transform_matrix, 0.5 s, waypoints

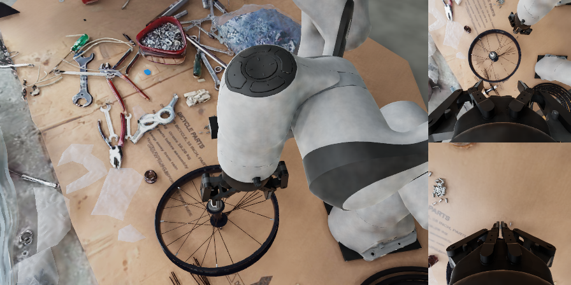R 237 14 43, 2 -1 -100, -84 54 -2, 6. L 328 231 299, -2 -2 -100, -100 -2 2, 85. Camera 418 468 861, -9 -54 -84, -99 15 0
right matrix: -0.536 -0.844 0.015 0.237 -0.844 0.536 -0.008 0.014 -0.001 -0.018 -1.000 0.043; gripper: 0.006
left matrix: 0.017 -1.000 -0.019 0.328 -1.000 -0.017 -0.018 0.231 0.017 0.019 -1.000 0.299; gripper: 0.085

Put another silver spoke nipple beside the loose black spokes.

right matrix: -0.548 -0.836 -0.002 0.235 -0.836 0.548 -0.002 0.028 0.003 0.000 -1.000 0.026; gripper: 0.000
